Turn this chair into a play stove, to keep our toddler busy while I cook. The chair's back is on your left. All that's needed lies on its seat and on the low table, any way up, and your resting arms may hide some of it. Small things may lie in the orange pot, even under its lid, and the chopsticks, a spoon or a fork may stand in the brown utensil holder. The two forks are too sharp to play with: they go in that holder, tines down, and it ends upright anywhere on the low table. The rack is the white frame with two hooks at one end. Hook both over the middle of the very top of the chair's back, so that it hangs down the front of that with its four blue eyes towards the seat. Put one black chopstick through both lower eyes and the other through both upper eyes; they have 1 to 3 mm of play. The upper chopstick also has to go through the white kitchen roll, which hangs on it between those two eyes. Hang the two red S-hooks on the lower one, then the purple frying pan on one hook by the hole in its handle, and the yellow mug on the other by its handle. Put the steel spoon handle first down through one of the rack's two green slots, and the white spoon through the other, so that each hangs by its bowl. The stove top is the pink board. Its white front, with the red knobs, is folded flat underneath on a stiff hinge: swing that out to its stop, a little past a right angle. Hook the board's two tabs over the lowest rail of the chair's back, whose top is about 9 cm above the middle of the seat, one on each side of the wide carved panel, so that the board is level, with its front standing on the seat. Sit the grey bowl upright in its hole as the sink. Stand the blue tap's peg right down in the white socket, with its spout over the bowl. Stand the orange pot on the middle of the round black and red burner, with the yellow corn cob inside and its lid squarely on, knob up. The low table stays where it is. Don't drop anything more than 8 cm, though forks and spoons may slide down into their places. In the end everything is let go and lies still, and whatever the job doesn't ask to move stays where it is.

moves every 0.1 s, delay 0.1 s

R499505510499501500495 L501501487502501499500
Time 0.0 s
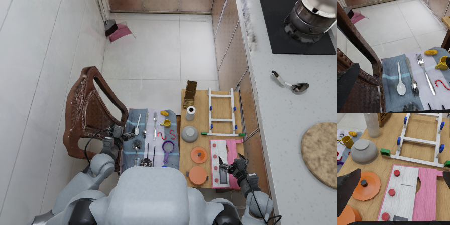C567 R582780312485560579598501519101e561740168 L446775351516557581598503479100e376741219

R498510519498502500495 L501502474504501498500
R495513527498502500487e530511517 L502506462503502498500e481457473
R495515529497502500490e534511519 L503507459503502498500e483454475
R493517528496501500493 L503507459503502499500
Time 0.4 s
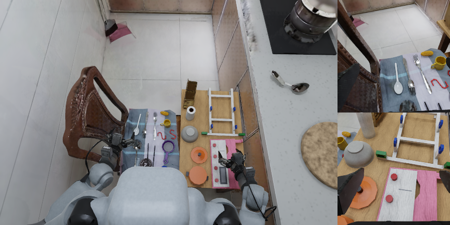C567 R582784320488562577599500515092e566744173 L447774342518550584597502478100e372731211

R494510521 L502507470
R495509521498501501490 L502506471501501499500
R497514525497503500490e554490520 L502502468504501498500
R495517529496502499493 L503508459503502498500
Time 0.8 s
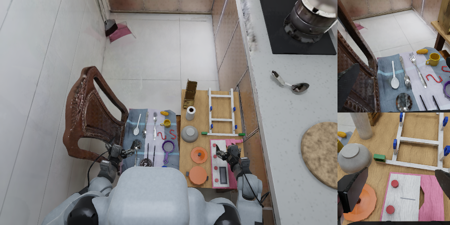C567 R581789329490565576599502511083e577747181 L448775330520545587597502476100e370718203

R494514518497500500500 L501508470
R495513519497500500490 L499509470500501499500
R497515524497502500490e537496533 L499503467502501499500
R496516529497502499493 L499507460501501499500
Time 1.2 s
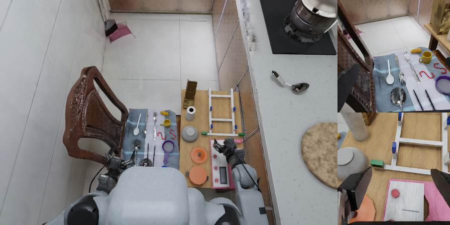C567 R579794338492568573600502509074e594745191 L449775318523540589597501474100e369707197

R496513519497501500500 L498507471
R495512520497502500491e520500530 L497507471
R498514525497503500491e522500537 L497502467500500500500
R495516529497502500493 L496504460500500499500
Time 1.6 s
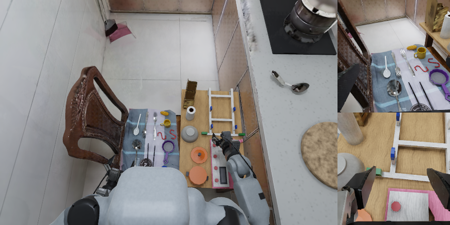C567 R578799348495571570600502505066e603745204 L449776306525538589596501473100e370698193

R498512520 L497506471
R497512522497501500490e511501532 L497506477
R497516528496503500490e513501542 L497501479
R498515532497503499493 L497503476
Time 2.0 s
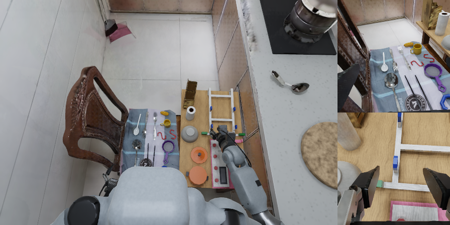C567 R576804357497574567600502502056e607747218 L448776295525537589596500473100e372691190

R496516530497502499489 L498504485
R496516526497502500490e503503536 L499503494
R498512523497502500493e503500532
R500510518498502499500
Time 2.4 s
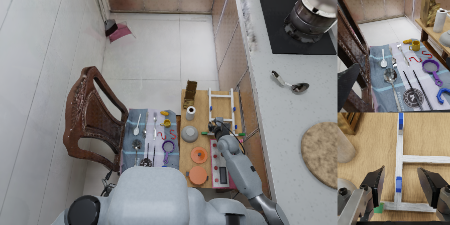C567 R574810368500576565600502499044e608749233 L448777290525538589596500473100e373687189

R500507514
R498508510498501500495e505494517
R500507508498501500495e510489518
R502504508
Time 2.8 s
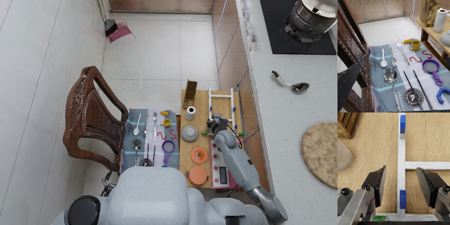C567 R574813373501578563600502496041e608749240 L448777290525538589596500473100e373687189

R501504506
R500504505e507491512
R499504505499501500500e509488514
R502504505
